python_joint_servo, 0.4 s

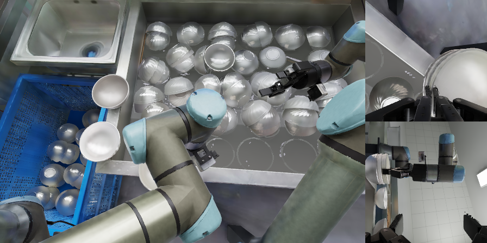R joints 65 -32 59 -9 -51 -100, 564 -256 354, -41 88 24, 11 -22 97, 87. L joints 31 -76 108 -107 -92 -96, 347 2 257, -17 21 -96, -59 76 27, 4. Camera 246 -47 901, 32 7 -94, 7 -100 -5
right.servo_j([1.141, -0.559, 1.024, -0.161, -0.885, -1.754])
right.gripper.move(0.087)
left.servo_j([0.546, -1.321, 1.884, -1.872, -1.603, -1.668])
left.gripper.move(0.004)

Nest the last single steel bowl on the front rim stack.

right.gripper.move(0.088)
left.servo_j([0.546, -1.319, 1.889, -1.880, -1.603, -1.669])
left.gripper.move(0.034)
